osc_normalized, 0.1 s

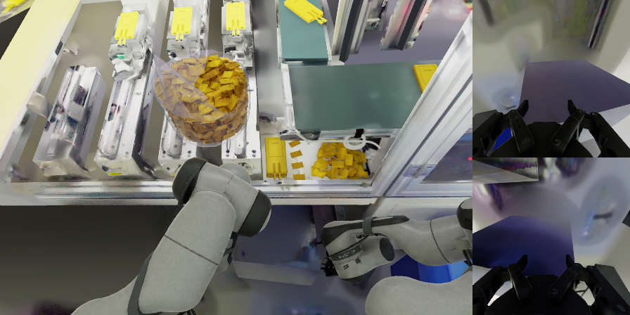R 330 -198 279, 18 42 -89, -98 1 -19, 88. L 377 150 282, 22 -44 -87, 97 -1 25, 88. Camera 10 18 1558, 53 7 -85, -1 -100 -9

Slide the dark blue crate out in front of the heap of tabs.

[-0.115, -0.006, 0.005, 0.028, 0.015, 0.008, -1.00, -0.114, -0.007, 0.005, -0.021, 0.015, -0.011, -1.00]
